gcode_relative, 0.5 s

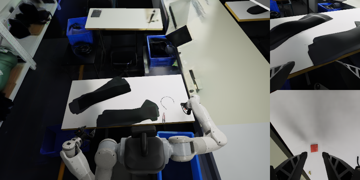R 428 -460 40, 25 -9 -96, 34 94 0, 32. L 247 411 131, 75 -31 -59, -36 -93 2, 82. Camera -155 39 1271, 55 -1 -83, -6 -100 -2

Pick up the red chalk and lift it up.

T1 G91 G1 X3.8 Y1.4 Z-25.1 A0.0 B0.0 C0.0 S31.8
